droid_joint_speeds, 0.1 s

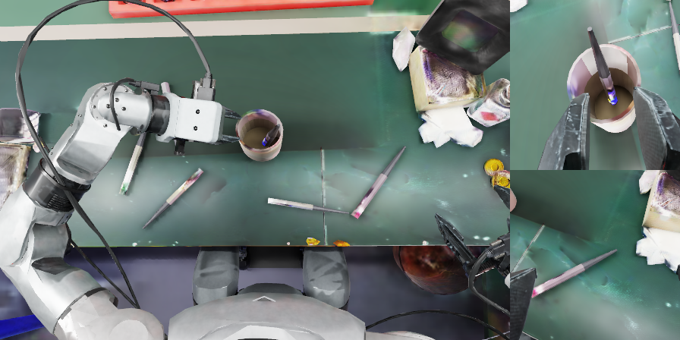R joints 28 -39 -70 -48 35 67 67, 164 -276 192, 74 32 -59, 40 -92 0, 82. L joints -61 64 -44 -7 -36 18 -67, 281 43 170, -1 -78 -62, -97 17 -19, 23. Camera 156 -9 701, 12 4 -99, -1 -100 -4

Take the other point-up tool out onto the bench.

[0.00, 0.00, 0.00, 0.00, 0.00, 0.00, 0.00, 0.00, -0.03, -0.22, -0.03, 0.13, -0.15, 0.22, 0.08, 0.73]
